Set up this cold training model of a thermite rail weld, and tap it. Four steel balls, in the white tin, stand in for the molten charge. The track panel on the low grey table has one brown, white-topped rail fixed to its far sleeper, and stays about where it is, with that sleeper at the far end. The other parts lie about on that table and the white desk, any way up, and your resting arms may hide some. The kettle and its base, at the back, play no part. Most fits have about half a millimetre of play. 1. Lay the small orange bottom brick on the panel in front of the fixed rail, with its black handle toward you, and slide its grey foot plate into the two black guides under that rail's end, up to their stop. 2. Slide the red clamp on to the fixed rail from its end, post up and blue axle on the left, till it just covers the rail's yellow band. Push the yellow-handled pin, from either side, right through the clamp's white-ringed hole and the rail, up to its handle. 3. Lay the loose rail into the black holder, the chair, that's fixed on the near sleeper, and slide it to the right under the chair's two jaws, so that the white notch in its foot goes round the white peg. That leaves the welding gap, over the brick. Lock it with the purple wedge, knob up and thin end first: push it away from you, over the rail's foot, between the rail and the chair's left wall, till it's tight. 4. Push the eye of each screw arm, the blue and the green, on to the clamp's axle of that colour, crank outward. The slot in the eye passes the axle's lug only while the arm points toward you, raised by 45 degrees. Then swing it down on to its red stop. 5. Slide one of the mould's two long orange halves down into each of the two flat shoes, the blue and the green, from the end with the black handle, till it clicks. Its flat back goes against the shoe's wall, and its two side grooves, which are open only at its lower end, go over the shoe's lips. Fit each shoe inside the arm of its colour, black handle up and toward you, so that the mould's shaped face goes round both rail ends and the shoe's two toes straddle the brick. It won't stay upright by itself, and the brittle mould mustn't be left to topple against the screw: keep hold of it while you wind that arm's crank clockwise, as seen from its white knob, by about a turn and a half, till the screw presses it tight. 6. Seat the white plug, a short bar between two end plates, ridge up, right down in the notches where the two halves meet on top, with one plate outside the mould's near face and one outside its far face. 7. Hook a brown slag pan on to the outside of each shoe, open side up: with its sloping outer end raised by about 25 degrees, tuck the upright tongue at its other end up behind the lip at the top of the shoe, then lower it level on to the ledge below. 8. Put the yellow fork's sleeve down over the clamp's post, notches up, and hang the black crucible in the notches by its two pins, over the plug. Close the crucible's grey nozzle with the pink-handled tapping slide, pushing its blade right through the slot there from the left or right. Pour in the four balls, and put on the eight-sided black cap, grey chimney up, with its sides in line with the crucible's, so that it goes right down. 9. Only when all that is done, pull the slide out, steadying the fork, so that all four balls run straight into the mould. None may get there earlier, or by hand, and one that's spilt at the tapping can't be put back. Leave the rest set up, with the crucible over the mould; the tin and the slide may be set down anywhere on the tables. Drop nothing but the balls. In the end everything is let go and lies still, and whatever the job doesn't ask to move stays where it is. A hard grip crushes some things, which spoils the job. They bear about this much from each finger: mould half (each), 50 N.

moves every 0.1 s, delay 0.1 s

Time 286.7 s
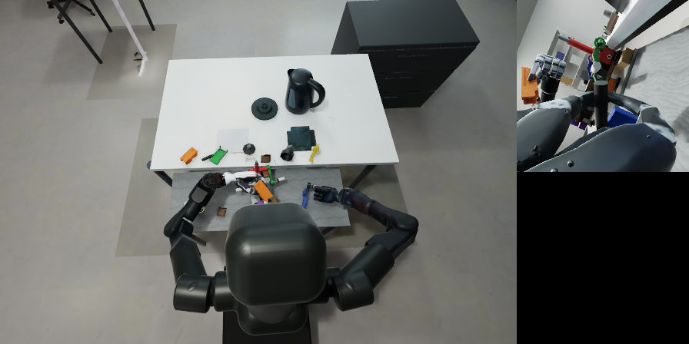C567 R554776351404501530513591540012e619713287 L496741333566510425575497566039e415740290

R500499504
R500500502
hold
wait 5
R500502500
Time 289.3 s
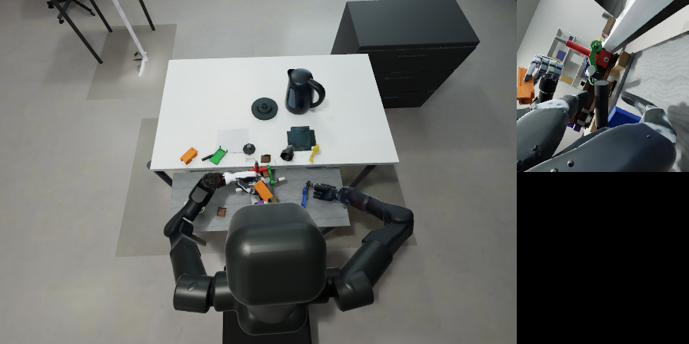C567 R554778354404499529512589543036e616711292 L496741333566510425575497566039e415740290

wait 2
R502500498
R505500497
R509499495e503490501
R511499494e504489501
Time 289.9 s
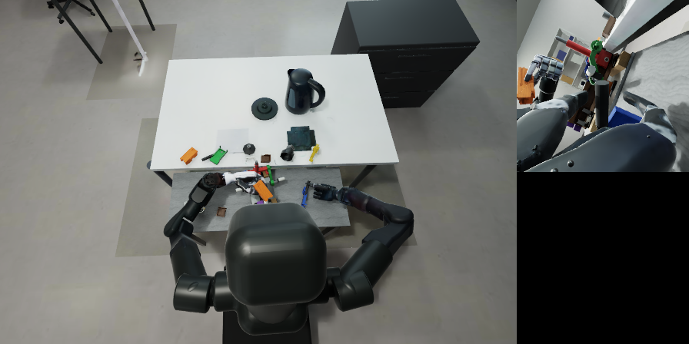C567 R555778353404499529512589543038e616710292 L496741333566510425575497566039e415740290

R510498496
R508496499
R506495499
R507497497
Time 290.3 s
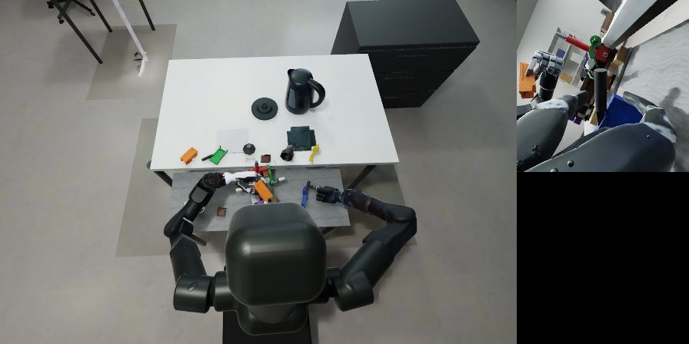C567 R558779351404500528513590542038e617708292 L496741333566510425575497566039e415740290

R508497496
R509498496e502491501
R507499497e501491503
R504499499
